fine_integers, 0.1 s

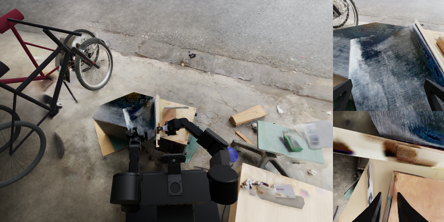R 445 15 41, 18 36 -92, 97 12 23, 21. L 449 219 79, 94 -3 -34, -3 -100 0, 99. Camera -109 36 1225, 52 -2 -85, -5 -100 -1
44461,1514,4135,-19303,-22675,-6049,2103,44881,21901,7915,25542,-374,17901,9923

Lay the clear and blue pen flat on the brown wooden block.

43882,1798,4839,-19161,-22313,-5393,1453,44881,21901,7915,25542,-374,17901,9894
